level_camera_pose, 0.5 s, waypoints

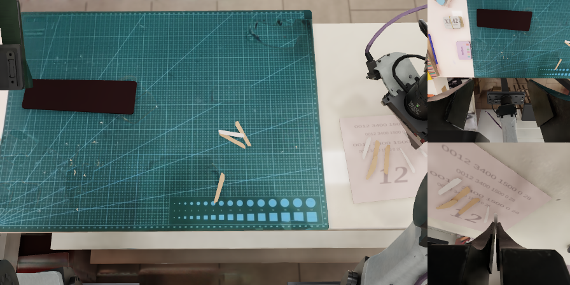R 348 808 286, 0 100 -1, 82 1 58, 3. L -287 544 277, 0 89 45, 100 -2 2, 87. Camera 850, -1 94 33, 100 1 0
R587702322500600499582501558003 L428636319500589545600498502087

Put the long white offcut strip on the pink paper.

R588706322500600500581500558017
